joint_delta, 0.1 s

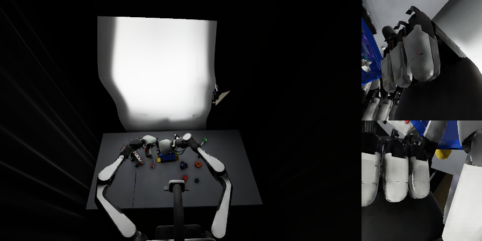R joints -18 -101 116 -104 61 -9, 524 51 115, 1 2 -100, 12 -99 -2, 18, tips 32 96 73, 33 53 78, 25 75 10, 40 75 -2, 55 74 -17. L joints 28 -80 108 -82 25 126, 536 151 69, -42 -69 -59, 90 -41 -16, 90, tips 27 -133 72, 31 -17 78, 16 -73 11, 30 -72 -4, 44 -72 -18. Camera -43 -9 1192, 62 -3 -79, -2 -100 3

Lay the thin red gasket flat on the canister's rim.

R500501499500499500508i500500500 L500500500500500500505t500500500i500500500
